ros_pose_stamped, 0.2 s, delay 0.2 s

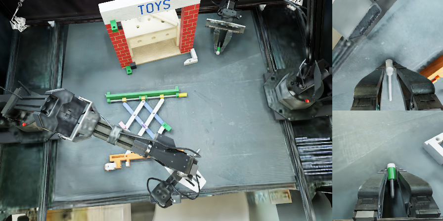R 218 -230 12, -82 28 -50, 33 94 -1, 12. L -239 -35 12, -2 2 -100, 71 71 0, 10. Camera -290 14 818, 32 -2 -95, -8 -100 -1
right_pose: {position: {x: 0.2179, y: -0.2297, z: 0.0121}, orientation: {x: -0.147, y: -0.853, z: -0.081, w: 0.494}}
right_gripper: {position: 0.0124}
left_pose: {position: {x: -0.2391, y: -0.0352, z: 0.0121}, orientation: {x: -0.383, y: -0.924, z: -0.006, w: 0.012}}
left_gripper: {position: 0.0104}

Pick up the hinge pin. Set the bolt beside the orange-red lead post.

right_pose: {position: {x: 0.2218, y: -0.2292, z: 0.0094}, orientation: {x: -0.149, y: -0.853, z: -0.088, w: 0.492}}
right_gripper: {position: 0.0264}
left_pose: {position: {x: -0.2362, y: -0.0369, z: 0.0129}, orientation: {x: -0.380, y: -0.925, z: -0.006, w: 0.016}}
left_gripper: {position: 0.0241}
